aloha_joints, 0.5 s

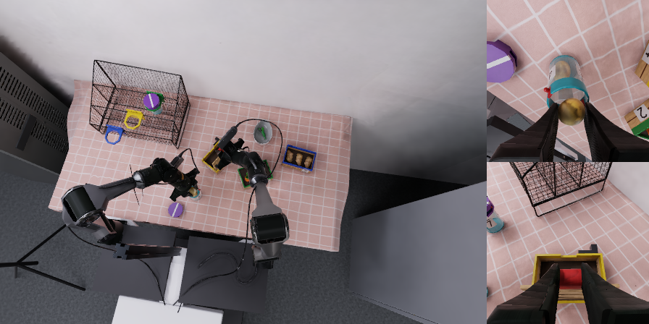R joints 15 95 -55 65 32 -94, 356 -74 148, 37 61 -70, 86 -51 1, 22. L joints -47 97 -61 -20 50 -94, 192 12 96, -8 -29 -95, 86 -51 8, 26. Camera -6 -209 1212, 29 4 -96, 14 -99 1
[-0.815, 1.700, -1.069, -0.352, 0.865, -1.641, 0.26, 0.268, 1.664, -0.956, 1.138, 0.560, -1.643, 0.22]

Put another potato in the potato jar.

[-0.815, 1.702, -1.071, -0.354, 0.868, -1.629, 0.51, 0.268, 1.664, -0.956, 1.138, 0.560, -1.643, 0.00]
